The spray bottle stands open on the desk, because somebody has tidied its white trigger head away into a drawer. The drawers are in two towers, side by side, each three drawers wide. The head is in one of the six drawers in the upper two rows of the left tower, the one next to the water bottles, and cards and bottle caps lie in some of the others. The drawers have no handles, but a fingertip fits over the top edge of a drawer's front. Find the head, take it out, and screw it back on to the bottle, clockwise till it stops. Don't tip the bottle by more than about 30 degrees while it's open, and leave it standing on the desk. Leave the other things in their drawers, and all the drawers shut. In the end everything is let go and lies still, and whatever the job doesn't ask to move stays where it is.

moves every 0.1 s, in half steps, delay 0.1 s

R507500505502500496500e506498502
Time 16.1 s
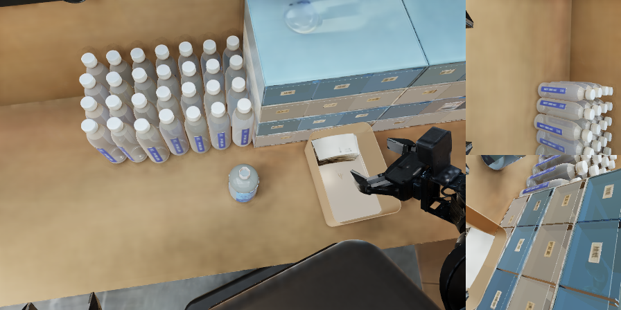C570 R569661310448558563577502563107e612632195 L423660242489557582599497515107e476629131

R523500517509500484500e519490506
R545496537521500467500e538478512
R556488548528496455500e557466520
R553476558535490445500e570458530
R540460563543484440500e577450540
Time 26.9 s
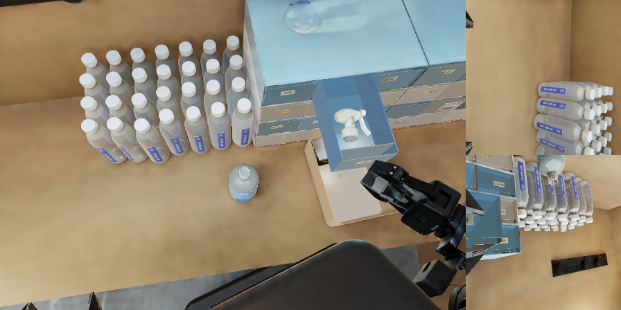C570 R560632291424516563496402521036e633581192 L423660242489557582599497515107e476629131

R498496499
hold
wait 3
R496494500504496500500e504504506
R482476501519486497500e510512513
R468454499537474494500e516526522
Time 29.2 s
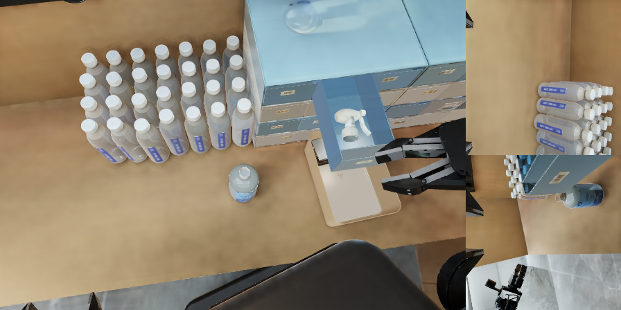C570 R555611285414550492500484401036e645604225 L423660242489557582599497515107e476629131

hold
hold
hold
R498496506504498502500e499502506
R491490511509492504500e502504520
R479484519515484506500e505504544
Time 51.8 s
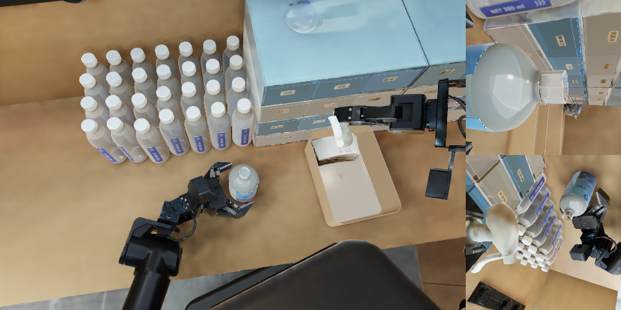C570 R547626315417551524444421475030e636542253 L511697306586522545546500411107e451656201

hold
hold
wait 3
L499498502500500500460
L500498500500500500460
L500500500500500500467
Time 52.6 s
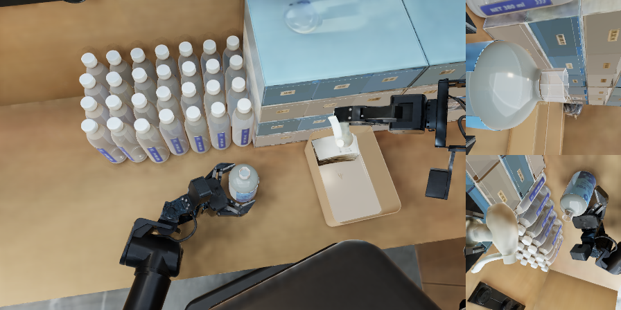C570 R547626315417551524444421475030e636542253 L511697305586522545546500411090e451657201

L500502500499500502487
L500502500499500502494
L500502500500498500494
L498502499500498500494
L498502499500500500504
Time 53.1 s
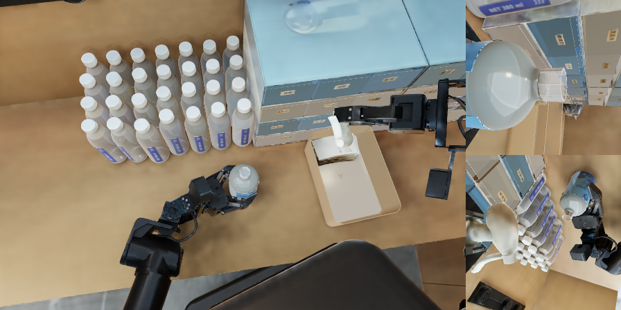C570 R547626315417551524444421475030e636542253 L512697306586522546547500412073e451656201

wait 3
L501502498500512500500
L502502494500526500500
L501502498499530502500
L500502500499530502500
L499502502499528502500e486478564
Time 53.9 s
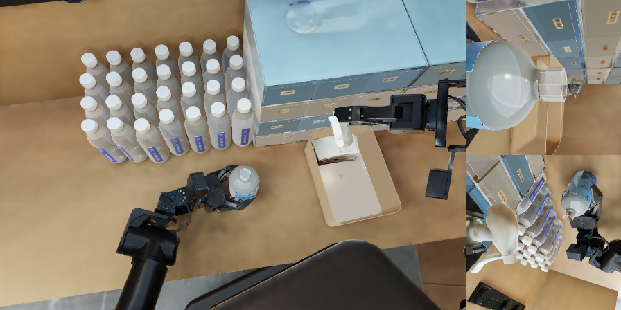C570 R547626315417551524444421475030e636542253 L512697304593522529530500405073e450655209

L500502500499528502500e489474567
L502502496501532503500
L502502496501532503500
L502502501499518502500
L500502504
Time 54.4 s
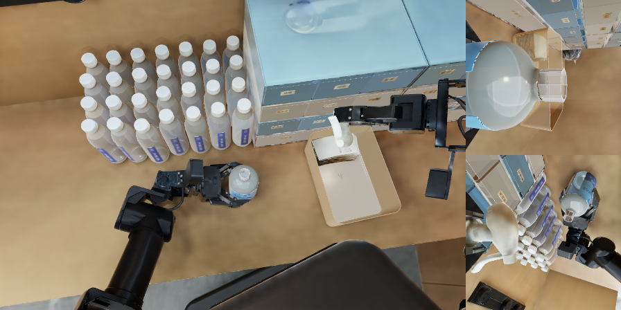C570 R547626315417551524444421475030e636542253 L512697303597522505505500400073e450650224

hold
hold
hold
R498502504498502499490e500502504
R493510512493506501490e504514515
R486520522488510503490e511530531
